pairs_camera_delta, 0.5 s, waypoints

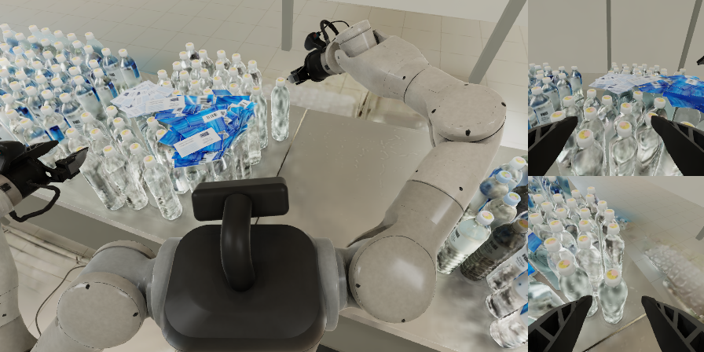R 98 -291 960, -50 -2 87, 74 -53 41, 56. L -449 -62 746, 32 -55 77, 95 22 -24, 82. Camera 844, -3 -63 -77

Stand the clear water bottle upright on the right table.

R: position x=-37 y=-4 z=+52 rotation rx=-0.1 ry=+0.1 rz=+0.2 grip=-1
